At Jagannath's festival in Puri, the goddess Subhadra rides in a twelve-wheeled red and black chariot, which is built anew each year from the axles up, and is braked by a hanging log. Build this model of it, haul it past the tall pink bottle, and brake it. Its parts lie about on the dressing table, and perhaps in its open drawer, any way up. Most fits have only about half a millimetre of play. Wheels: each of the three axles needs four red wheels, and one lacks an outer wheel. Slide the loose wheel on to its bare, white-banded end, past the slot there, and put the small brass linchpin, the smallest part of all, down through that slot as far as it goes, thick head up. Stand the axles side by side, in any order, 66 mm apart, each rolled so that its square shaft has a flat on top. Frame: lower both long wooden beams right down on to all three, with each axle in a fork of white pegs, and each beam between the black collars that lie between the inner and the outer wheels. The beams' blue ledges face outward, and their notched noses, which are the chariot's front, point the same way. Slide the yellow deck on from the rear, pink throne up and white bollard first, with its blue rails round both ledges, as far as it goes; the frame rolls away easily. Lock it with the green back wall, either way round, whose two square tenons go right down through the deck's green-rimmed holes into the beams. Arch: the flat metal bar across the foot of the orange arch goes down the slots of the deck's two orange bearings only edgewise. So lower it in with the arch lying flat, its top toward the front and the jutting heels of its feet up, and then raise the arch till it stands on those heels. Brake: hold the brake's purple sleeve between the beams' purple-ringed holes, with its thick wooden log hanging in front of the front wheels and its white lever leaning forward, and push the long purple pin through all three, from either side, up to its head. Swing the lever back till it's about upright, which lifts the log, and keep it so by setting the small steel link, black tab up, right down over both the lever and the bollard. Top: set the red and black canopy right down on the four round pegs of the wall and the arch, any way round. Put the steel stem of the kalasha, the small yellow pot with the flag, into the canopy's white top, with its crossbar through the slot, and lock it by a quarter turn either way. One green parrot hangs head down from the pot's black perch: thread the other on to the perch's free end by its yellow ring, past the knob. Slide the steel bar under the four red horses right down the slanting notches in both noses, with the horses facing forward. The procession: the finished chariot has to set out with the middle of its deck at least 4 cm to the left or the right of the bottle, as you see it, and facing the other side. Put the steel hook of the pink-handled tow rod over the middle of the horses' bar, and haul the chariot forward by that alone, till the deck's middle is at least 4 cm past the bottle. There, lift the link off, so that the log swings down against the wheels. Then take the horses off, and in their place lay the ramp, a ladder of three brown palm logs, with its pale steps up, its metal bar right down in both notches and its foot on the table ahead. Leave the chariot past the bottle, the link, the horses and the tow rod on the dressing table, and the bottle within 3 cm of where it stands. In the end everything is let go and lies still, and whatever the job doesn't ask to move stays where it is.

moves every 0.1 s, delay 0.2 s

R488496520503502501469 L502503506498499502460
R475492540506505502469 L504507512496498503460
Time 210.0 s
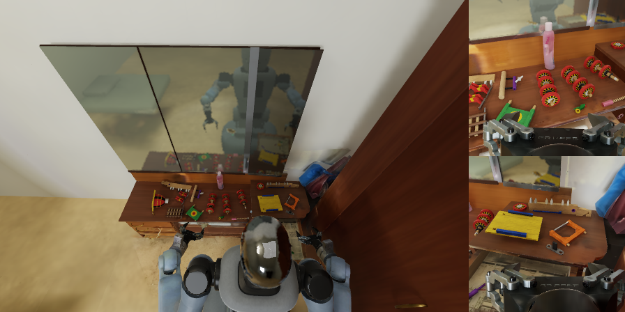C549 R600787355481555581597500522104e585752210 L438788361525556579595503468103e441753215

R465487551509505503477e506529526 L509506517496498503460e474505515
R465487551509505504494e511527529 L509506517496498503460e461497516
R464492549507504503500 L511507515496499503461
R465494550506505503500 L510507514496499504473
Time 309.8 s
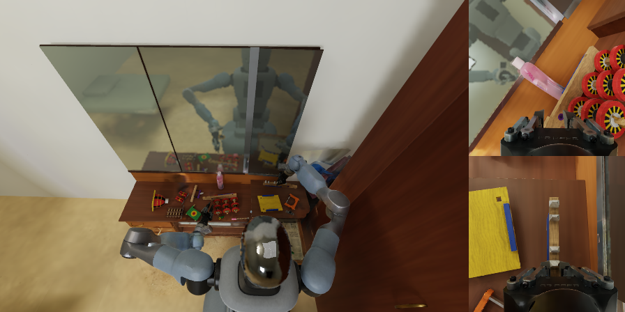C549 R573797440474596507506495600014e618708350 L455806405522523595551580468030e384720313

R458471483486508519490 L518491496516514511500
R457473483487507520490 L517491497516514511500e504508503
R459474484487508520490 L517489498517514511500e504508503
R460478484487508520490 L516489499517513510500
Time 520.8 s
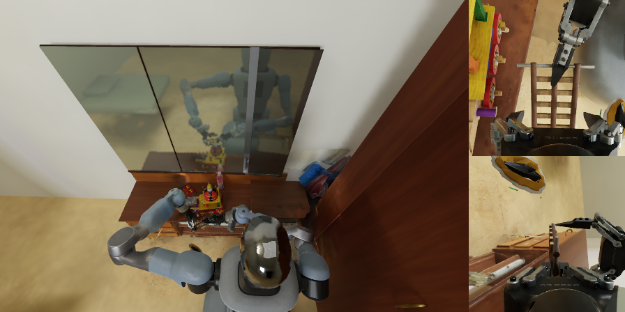C549 R442807372413550506452414513012e590767330 L432812369528595483514479403092e379708304

L496488503
L493477505
R504499499508495497490 L490470509
R507499498517489494490 L490470509
R508496499520487493490 L496481507499496499460
R508497498520487493490 L502493506496493497460
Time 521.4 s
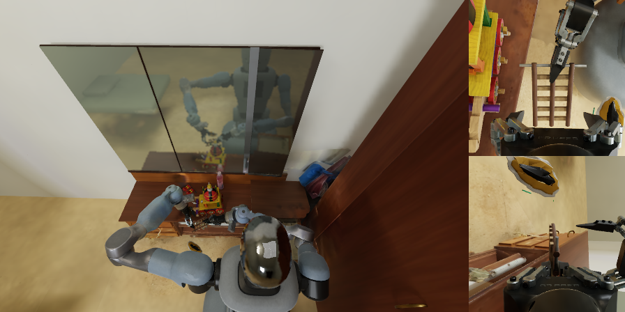C549 R443808372415552506448414504012e591766332 L430804369528594482513478403092e379707303

R508497498520487494490 L504499503495492496460
R508497497520486494490 L504501503495492495460
R508497498520486493490 L503501502495493495472
R507497498520487493490 L503501502494493496484
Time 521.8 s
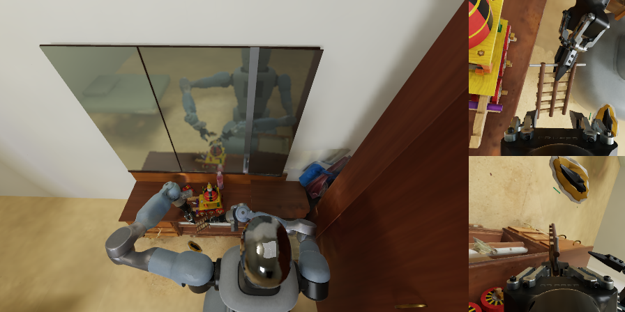C549 R447807372419558506443424469012e594759338 L431800371535592481520473406044e379707304

R507497497520487494490 L504500503494492496500
R508498496519487493490e506474517 L504500503495492496500e502496507
R509498497519487493490e505472519 L503500502495492496500e502495507
R508496499520486494490 L502500503495493496500
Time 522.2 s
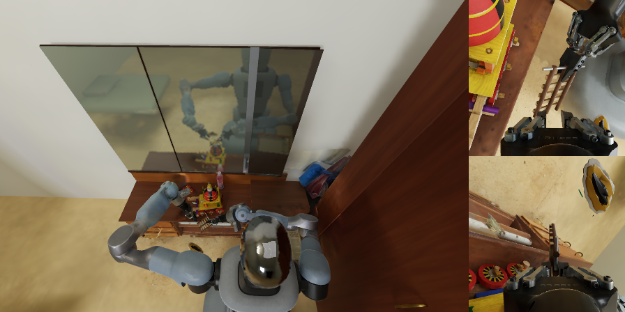C549 R450806371423563509446443438012e596752343 L434800372543587477527464411023e380708306

R508498498520487493490 L503500504495493496500
R508498497520487493490 L503501503494492496500
R507497495520486493490 L504502501494492496500
R509498496519486493490e501471515 L503501501494493496500
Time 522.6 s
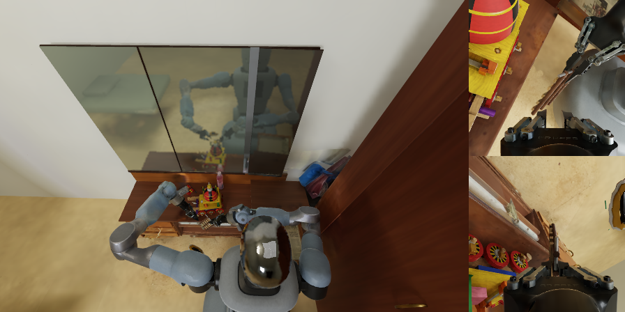C549 R453805371427567514455470416012e597742350 L436799373552582476533455417022e380707308

R508498497519487494490e500469515 L504501502494493496500e502496507
R508497498520487494490 L504501503494492496500e502495507
R507498496520486493490 L502502503495492496500
R507497495520486493490 L503501503495492496500
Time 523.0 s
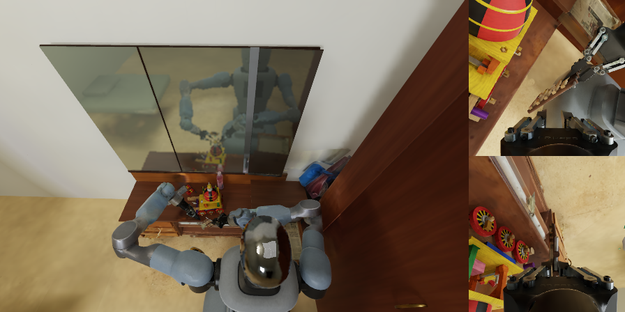C549 R457805371431569521471500404012e597732355 L439799373560576475537446425022e381708310

R507498495519486493490 L503502501494493496500
R508498495519487493490 L504502501494493496500
R507498496520487493490 L504502502494493496500
R507498496520486493490e490472509 L505502502495493496500e502496505
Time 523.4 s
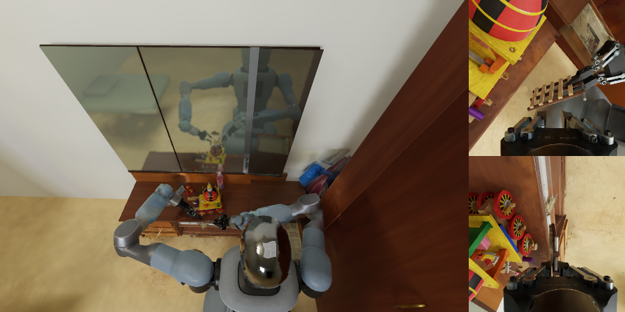C549 R460804370433568528491530405012e596723358 L441799374567570476541438433022e381708312

R506499496516489494490e491475508 L506502501495492496500e502495505
R505498498512491496490 L504503501495493497500
R503499497509493497490 L506504501494493496500
R503499498507495498490 L508506501494493496500
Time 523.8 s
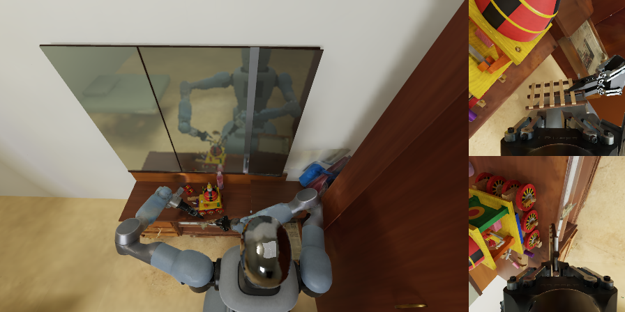C549 R463803370433566534510553416012e593714361 L444799375574563479543431442022e382708313

R501499497505497499490 L509509498496495498500
R501500499503498499490 L511510497
L510507496e502495506
L507505497e503493507
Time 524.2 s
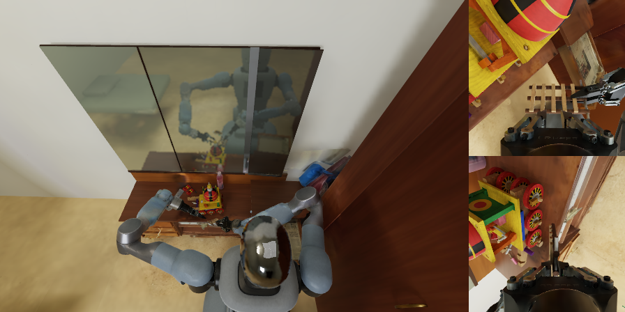C549 R464803369433565536517560422012e592711362 L448801375579559482544425450022e382709314

L502503498
hold
hold
hold
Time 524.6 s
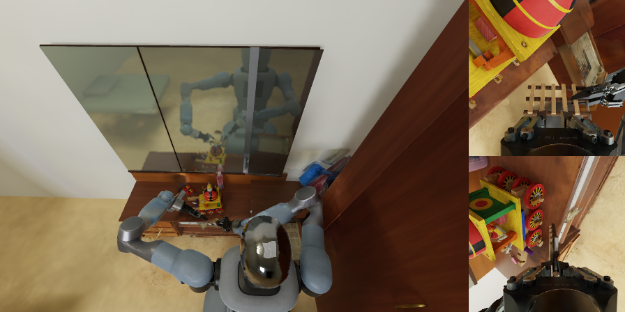C549 R464803369433565536517561422012e592710362 L450803374579559481544425450022e383708316

hold
L506504499
L512507498
L515509496
L515509496
L513509496
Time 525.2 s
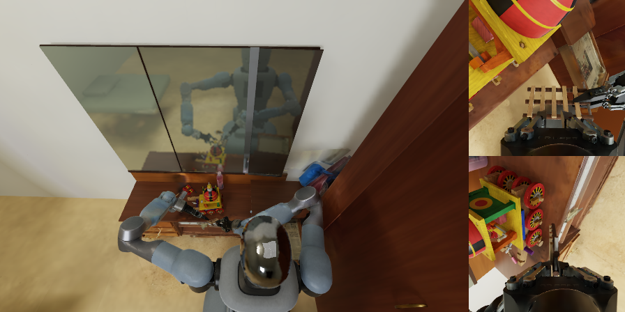C549 R464803369433565536517561422012e591710362 L453805374579559482544425450022e383708316

L513509495e504498509
L509507497e504496509
L504504497
L501501500499500500478
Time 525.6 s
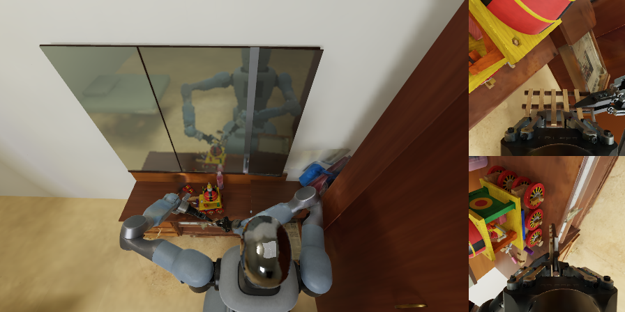C549 R464803369433565536517561422012e591710362 L458808373579558482544425450022e384708318

L501500500499500500478
L500500500500500500487
L500500500500500500493
L500500500500500500493
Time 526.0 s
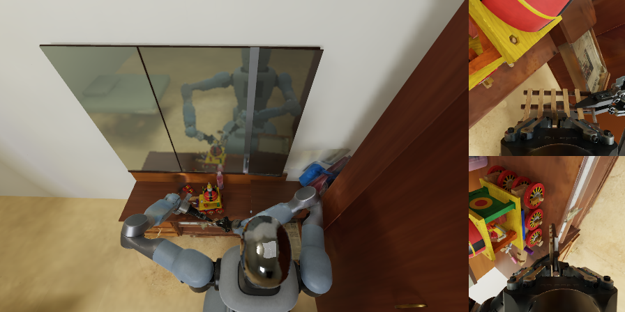C549 R464803369433565536517561422012e591710362 L459809373579558481544425450007e385708319

L500500500500500500493
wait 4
R500500500500500500515
R500500500500500500515
R500500500500500500513
R500500500500500500505
hold
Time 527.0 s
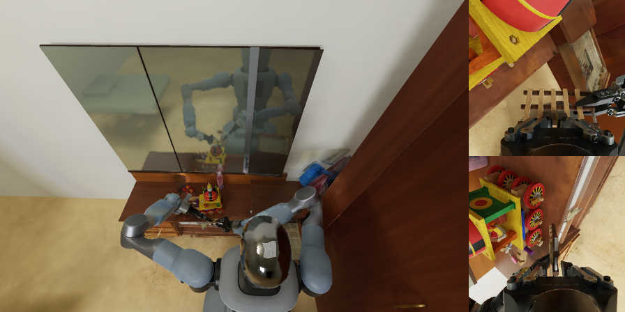C549 R464803369433565536517561422024e591710362 L459809373579558481544425450007e385708319

hold
hold
R505494497
R511489494
R514487493
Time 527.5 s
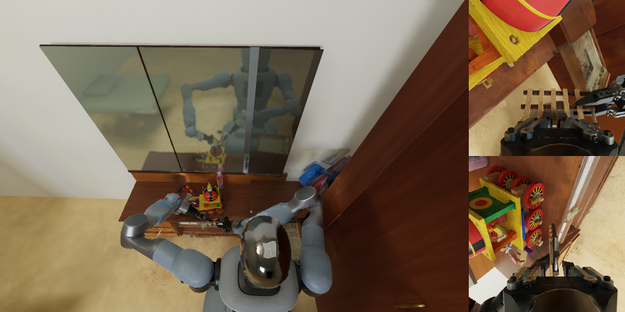C549 R464802369433565535518561422026e592710362 L459809373579558481544425450007e385708319

R514487493
R518486492 L479489504503492499493e490489480
R522485492e517477494 L459478509506484498493e481485457
R527487492e519474493 L445475510507481499493
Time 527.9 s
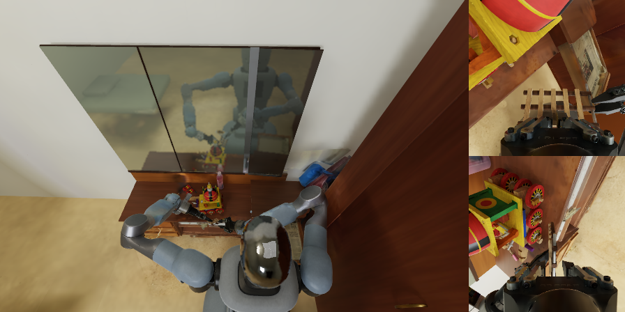C549 R469797366432565535518561422026e597706360 L458808373580558483544425451007e384707317

R529487492 L451473510508482498493
R522491495 L452475515509480499493
R513494495 L450479516509478500493
R506497498 L455488519509478501493
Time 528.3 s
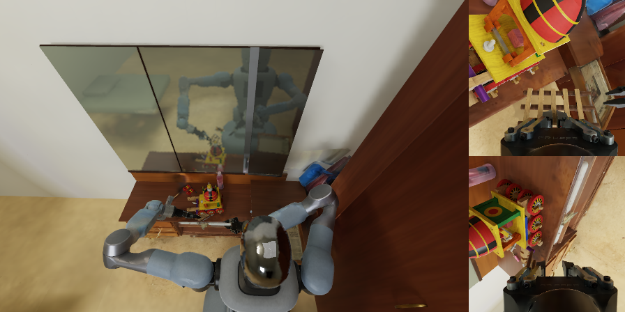C549 R480792363433565536517561422026e605698357 L438799377581557510555429457007e378703298

R503499500e497490501 L459496522508477503493
Re494489503 L466506524507477504493
L470513524507477505493
L477523524505477506493
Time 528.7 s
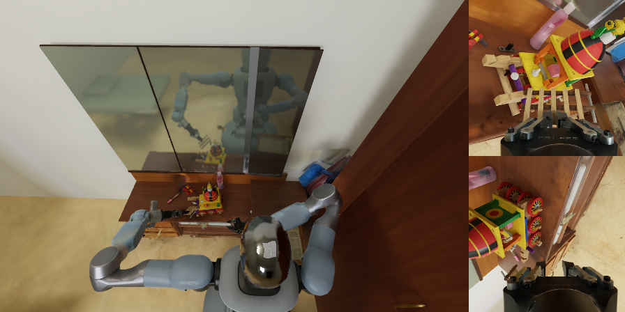C549 R482791362433565535517561422026e607695356 L418795386570557543570436470007e376701281

L480528524504477506493
L483530524504478507493
L484532524504478507493
Re494492502 L490530517503484505493
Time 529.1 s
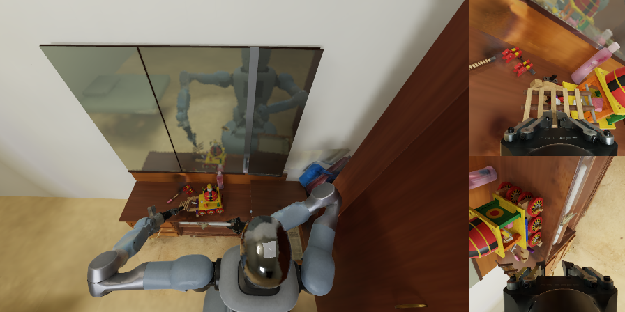C549 R482791363433565535518561422026e606694357 L406804398544557570583445492007e376700280

Re493491502 L496529510501490503493
L495521506501493502493
L495514503500496502493
L496508500e500505501
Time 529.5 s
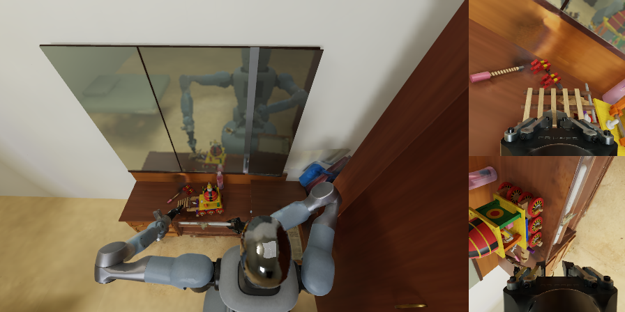C549 R482791363433565536518561422026e605692357 L402814406524555580587451508007e376702289

L498503500
hold
L498501499
hold
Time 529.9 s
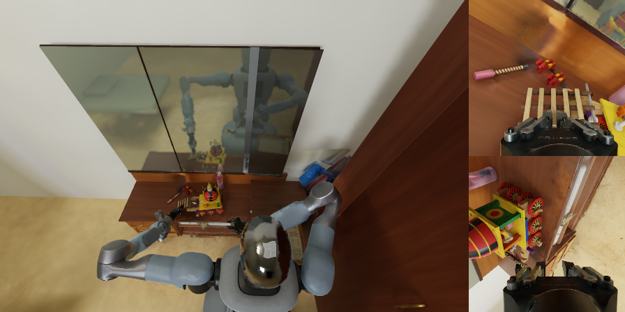C549 R482791363433565536517561422026e605692357 L401816406522556580587452510007e376703291

hold
hold
hold
hold
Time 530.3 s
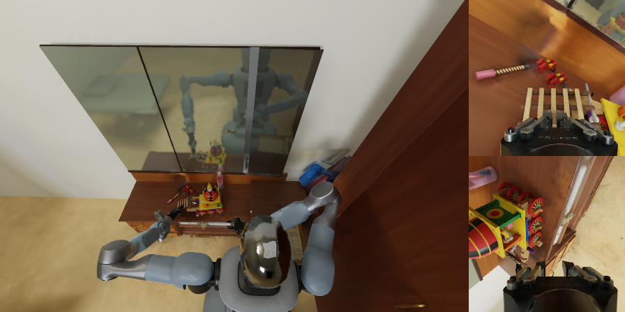C549 R482791363433565536517561422026e605692357 L401816406521556580587452510007e376703291

L499503500
L499505499
L501504499
L501505499
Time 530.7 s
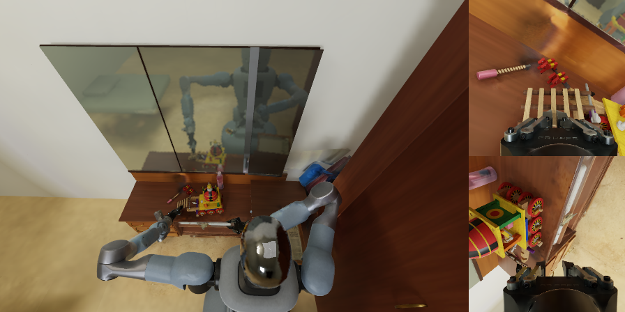C549 R482791363433565536517561422026e605692357 L400817406521556580587452510007e376703291

L501506500
L501507500
L501507500
L501507500
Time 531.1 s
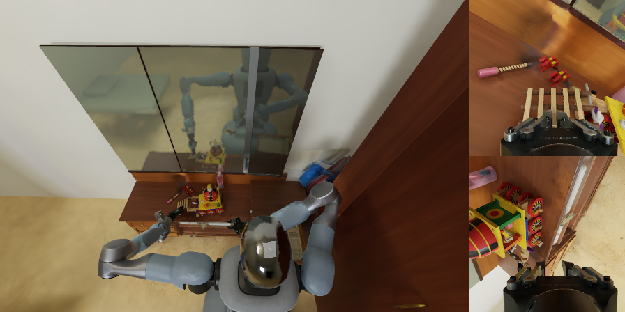C549 R482791363433565536517561422026e605692357 L400819406521556580587452510007e377704292

L501506499
L501505499
L500506500
L499506500
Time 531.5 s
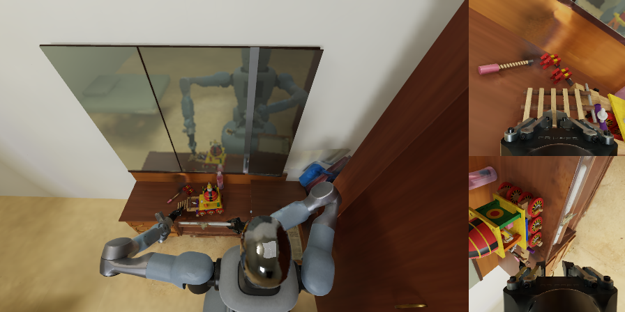C549 R482791363433565536517561422026e604692357 L400821406521556580587452510008e377705294

L498505499
L497505499
L497505500
L496505499
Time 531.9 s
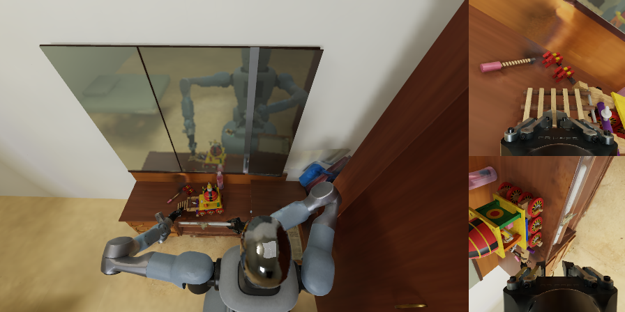C549 R482791363433565536517561422026e604692357 L400823406521556580587452510008e377706296

L496505499
L497504499
L497504500
L497504500
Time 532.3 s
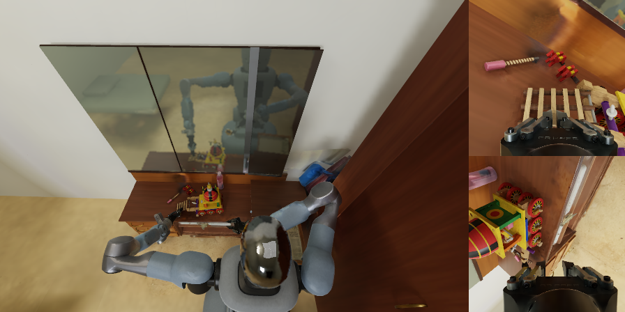C549 R482791363433565536517561422026e604692357 L398825406521556580587452510008e377707297

L497504500
L499502499
hold
hold
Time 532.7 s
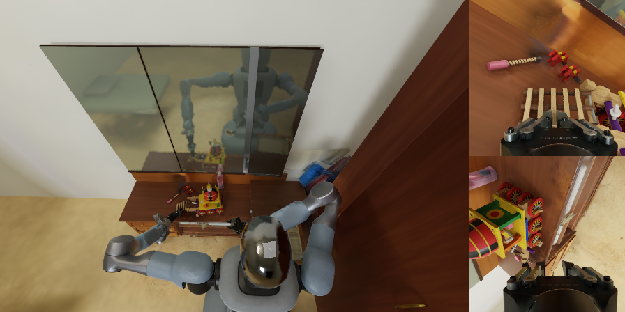C549 R482791363433565536517561422026e604692357 L397826406521556580587452510008e378707298

hold
hold
hold
L500500500
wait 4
L500499500
L500499500500500500514
L500499500500500500510
L501499500500500500508
hold
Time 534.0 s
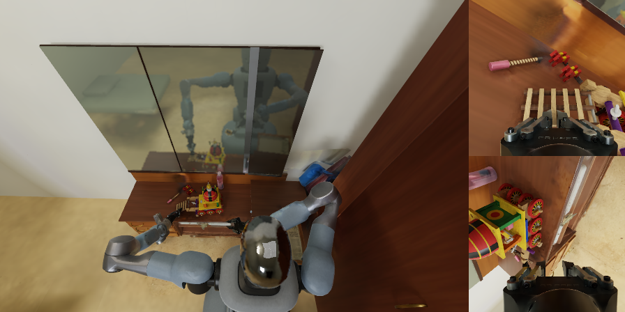C549 R482791363433565536517561422026e604692357 L397826406521556580587452511012e378707297

L501498501
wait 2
L498494493
L496489485
L492483476
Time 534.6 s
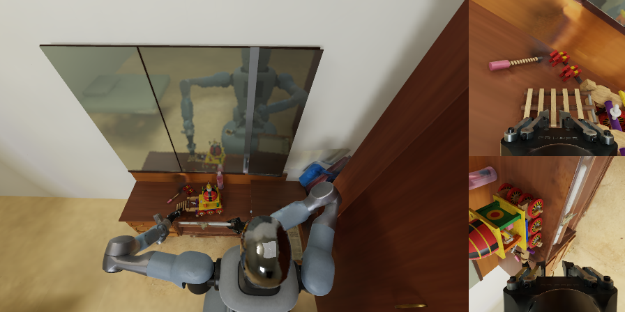C549 R482791363433565536517561422026e604692357 L397825405521556580587452511017e377706296

L493479471
L492478470
L494478473
L497484482
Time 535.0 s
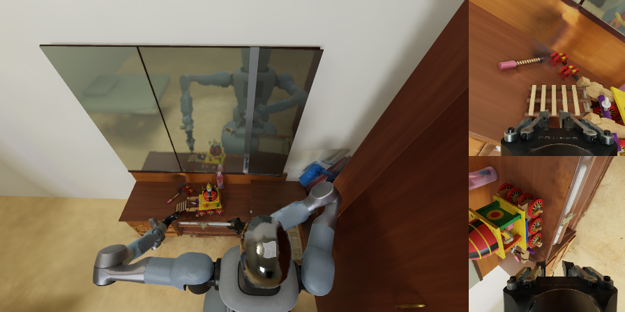C549 R482791363433565536517561422026e604692357 L394819395521557580587453511017e376701285

L498489489
L501494496
L500498499
hold
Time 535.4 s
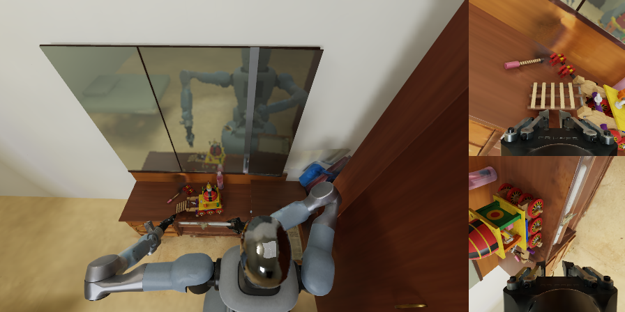C549 R482791363433565536517561422026e604692357 L392814388521556580587452511017e376697275

hold
hold
hold
hold
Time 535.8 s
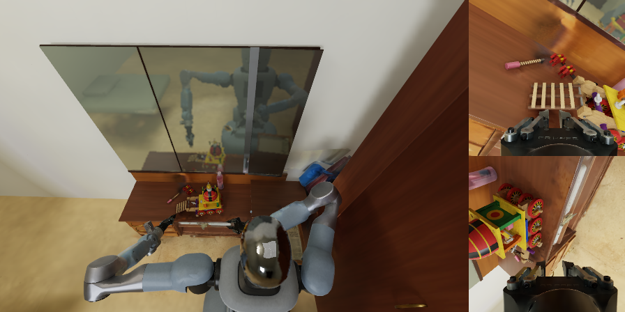C549 R482791363433565536517561422026e604692357 L392813387521556580587452511017e376697275

hold
hold
hold
hold
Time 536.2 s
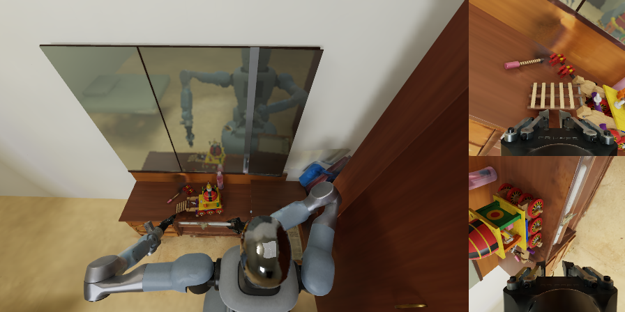C549 R482791363433565536517561422026e604692357 L392813388521556580587452511017e376697275

hold
hold
hold
hold
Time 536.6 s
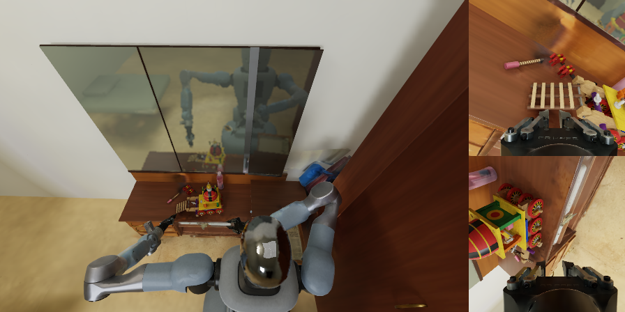C549 R482791363433565536517561422026e604692357 L392813388521556580587452511017e376697275

done
